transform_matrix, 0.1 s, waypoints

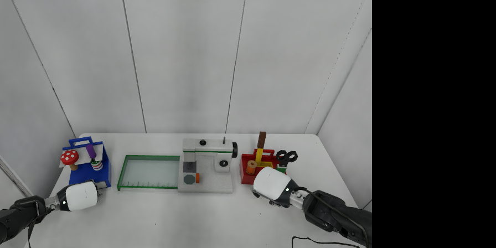R 412 -252 119, 0 0 -100, 59 81 0, 32, tips -60 125 174, -54 181 166, -41 122 106, -59 127 97, -85 124 93. L 480 374 25, 64 12 -76, 19 -98 1, 0, tips -7 143 179, -6 161 175, 5 124 115, 24 130 113, 45 130 116. Camera 9 5 828, 74 1 -67, 0 -100 -1
right matrix: -0.805 0.593 -0.001 0.412 0.593 0.805 -0.002 -0.252 -0.001 -0.003 -1.000 0.119; gripper: 0.032; thumb: -0.060 0.125 0.174; index: -0.054 0.181 0.166; middle: -0.041 0.122 0.106; ring: -0.059 0.127 0.097; little: -0.085 0.124 0.093
left matrix: 0.747 0.190 0.637 0.480 0.152 -0.982 0.115 0.374 0.647 0.010 -0.762 0.025; gripper: 0.000; thumb: -0.007 0.143 0.179; index: -0.006 0.161 0.175; middle: 0.005 0.124 0.115; ring: 0.024 0.130 0.113; little: 0.045 0.130 0.116

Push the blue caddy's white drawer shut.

right matrix: -0.809 0.587 0.003 0.413 0.587 0.809 -0.001 -0.252 -0.003 0.001 -1.000 0.119; gripper: 0.036; thumb: -0.060 0.126 0.174; index: -0.054 0.180 0.166; ring: -0.058 0.127 0.097
left matrix: 0.754 0.204 0.624 0.435 0.153 -0.979 0.136 0.373 0.639 -0.007 -0.769 0.039
